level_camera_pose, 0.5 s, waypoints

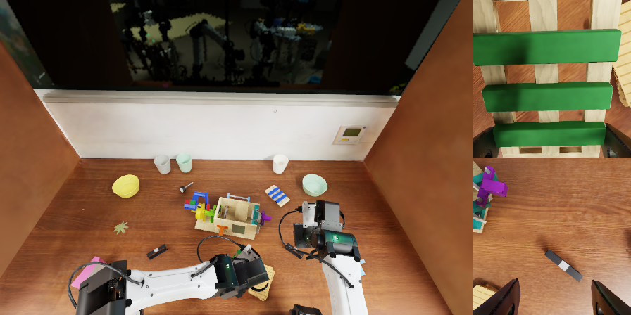R 240 686 308, -2 87 50, 100 0 4, 45. L 14 781 213, 8 91 40, 76 20 -61, 66. Camera 886, 2 73 69, 100 -3 0
R560671327498587550600500504045 L504695303508591540576520439066

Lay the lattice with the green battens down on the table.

R560671327498587550600501504046 L475679319523549584568553450059
